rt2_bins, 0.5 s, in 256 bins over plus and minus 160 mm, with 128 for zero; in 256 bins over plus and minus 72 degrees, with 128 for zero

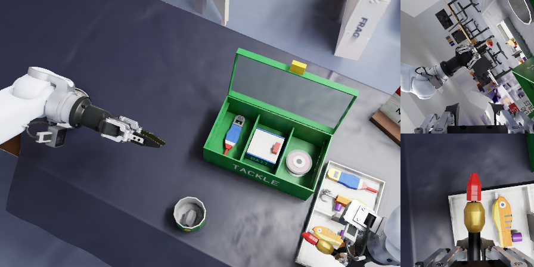R 383 -239 90, -2 12 -99, 99 -14 -4, 15. L 433 192 195, 0 -100 0, 51 -1 -86, 37. Camera 170 -13 1026, 35 15 -92, 38 -92 0

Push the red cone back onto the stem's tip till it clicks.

0 124 112 113 120 126 139 255 128 128 128 128 128 128 148
